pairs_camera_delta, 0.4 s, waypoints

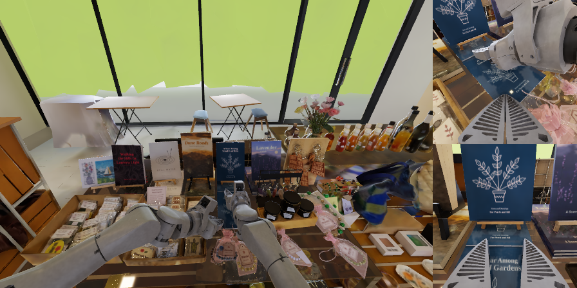R 91 242 893, -2 -3 100, 100 -2 2, 71. L 19 330 737, 47 34 81, 75 33 -57, 0. Base. Camera 675, 0 -87 -50

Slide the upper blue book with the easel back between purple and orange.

R: position x=+0 y=-4 z=+6 rotation rx=+0.0 ry=+0.0 rz=+0.1 grip=+1 | L: position x=-1 y=+3 z=+0 rotation rx=-0.4 ry=-0.1 rz=+0.2 | base forward=+0 left=+0 turn_left=+0.0
